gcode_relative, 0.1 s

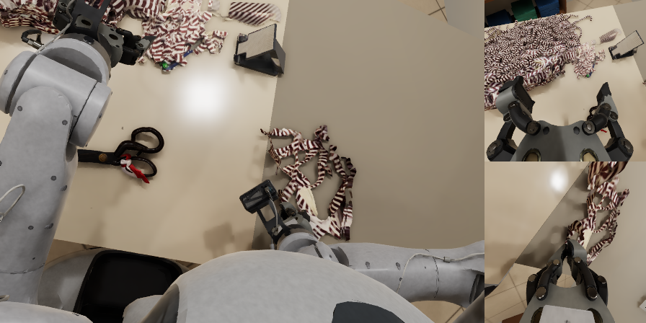R 251 -195 41, 52 -19 -83, 61 -60 52, 0. L 458 241 229, 81 -12 -58, -16 -99 -3, 121. Camera 105 224 861, 26 -33 -91, 15 -91 38

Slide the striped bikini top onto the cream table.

T1 G91 G1 X-0.2 Y0.7 Z-2.4 A-0.1 B-0.6 C0.3 S0.2
